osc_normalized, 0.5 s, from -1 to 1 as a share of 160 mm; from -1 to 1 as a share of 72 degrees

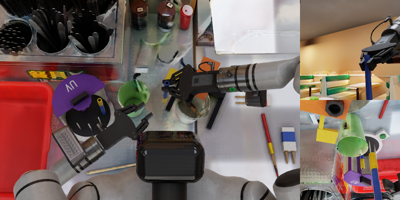R 281 -6 330, 12 83 -54, -99 15 0, 11. L 241 51 255, 58 -81 12, -81 -58 -1, 27. Camera -62 38 1220, 33 0 -95, -1 -100 0

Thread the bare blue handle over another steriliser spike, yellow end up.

[0.000, 0.001, -0.003, 0.000, 0.000, -0.001, 1.00, 0.047, -0.078, 0.015, -0.026, -0.011, 0.009, 0.15]
